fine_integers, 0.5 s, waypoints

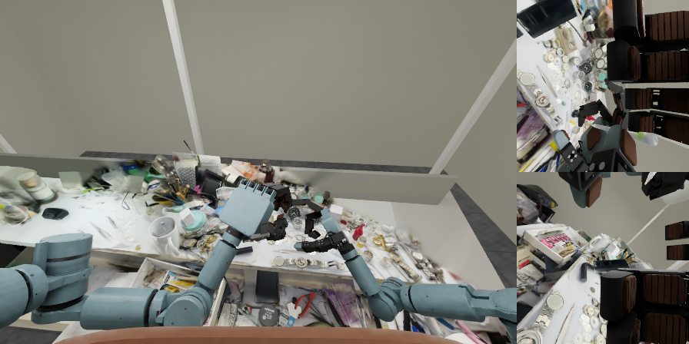R 424 -100 186, -16 89 -42, -96 -24 -12, 99, tips -76 -56 119, -103 -168 115, -80 -182 111, -14 -81 62, 5 -92 52. L 419 -65 278, 27 -55 -79, 90 -15 42, 7, tips -71 86 96, -67 102 100, -43 106 97, -12 83 62, 8 92 53. Base. Camera 57 0 698, 78 1 -63, 1 -100 -1
42419,-9978,18561,-17530,12683,9942,9918,-7601,-5645,11893,-10275,-16770,11538,-7984,-18213,11090,-1408,-8144,6153,542,-9168,5231,41869,-6459,27771,19819,14954,-1591,651,-7054,8599,9579,-6694,10152,10020,-4272,10643,9658,-1213,8285,6195,835,9172,5296,0,0,0

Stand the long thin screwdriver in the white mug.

42416,-9986,18584,-17530,12683,9942,10113,-7601,-5646,11893,-10272,-16765,11540,-7980,-18208,11092,-1408,-8143,6151,543,-9182,5273,41843,-6469,28142,19824,14947,-1588,534,-7128,8585,9624,-6697,10160,10025,-4273,10646,9661,-1213,8287,6198,835,9164,5273,-5,1,2
